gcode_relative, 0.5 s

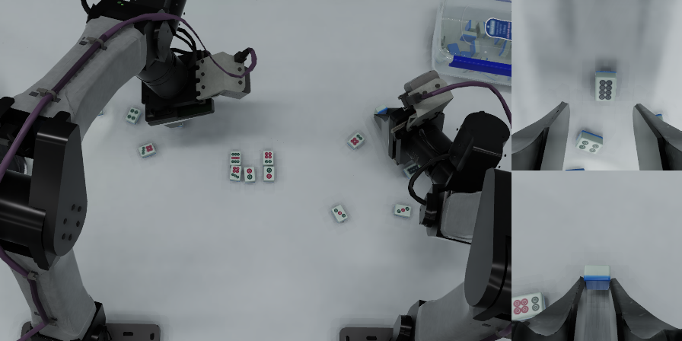R 358 -209 39, 82 48 -30, 51 -86 3, 15. L 362 124 49, 4 -28 -96, -100 -7 -2, 45. Camera -10 -15 860, 32 1 -95, 2 -100 -1

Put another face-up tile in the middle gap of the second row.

T1 G91 G1 X-3.8 Y-0.5 Z-18.0 A0.7 B3.7 C-1.6 S9.4
T2 G91 G1 X1.9 Y-0.6 Z-17.5 A0.8 B-0.3 C2.5 S45.3
